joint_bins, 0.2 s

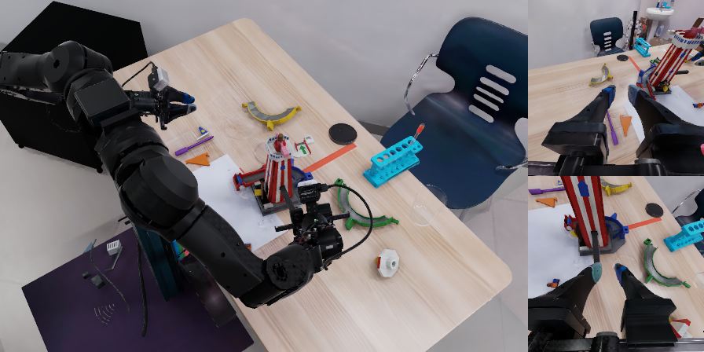R joints 37 50 -69 63 26 38 14, 323 -145 115, 36 71 -61, 91 -40 8, 21. L joints 51 -53 -2 107 -39 -2 -23, 236 215 202, 90 -34 -27, -35 -94 0, 20. Camera -98 -572 1094, 33 47 -82, 83 -56 1

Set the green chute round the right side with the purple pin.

120 143 134 148 141 103 105 91 128 128 128 128 128 128 128 55
